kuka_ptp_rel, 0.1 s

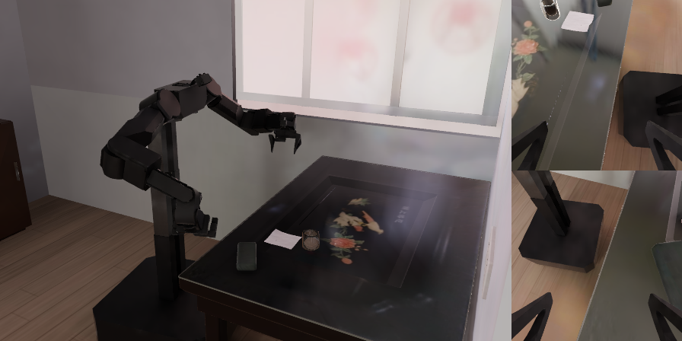R joints -30 75 49 -76 41 66 -74, 387 -467 118, -12 69 -71, 99 17 0, 99. L joints 36 -46 -31 93 77 -59 -71, 507 183 223, 6 -70 -71, -100 -8 -1, 99. Torso joints 57. Base. Camera 1002 -1713 840, -29 89 -34, 95 31 0

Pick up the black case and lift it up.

SET_base({forward 3.6, left -3.2, turn_left 0.29})
